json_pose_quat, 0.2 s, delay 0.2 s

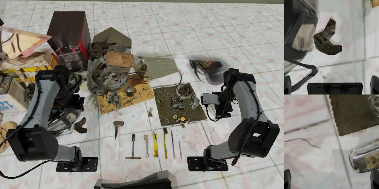R 228 -377 155, 0 1 -100, 100 -10 0, 87. L 216 344 180, 0 0 -100, 0 -100 0, 86. Camera -177 18 881, 57 -2 -82, -1 -100 1
{"right": {"position": [0.228, -0.377, 0.155], "rotation": [0.004, -0.741, -0.672, -0.006], "gripper": 0.087}, "left": {"position": [0.216, 0.344, 0.180], "rotation": [0.001, 1.000, 0.000, 0.002], "gripper": 0.086}}

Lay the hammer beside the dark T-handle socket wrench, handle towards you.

{"right": {"position": [0.222, -0.394, 0.163], "rotation": [0.003, -0.735, -0.678, 0.002], "gripper": 0.088}, "left": {"position": [0.216, 0.344, 0.181], "gripper": 0.089}}
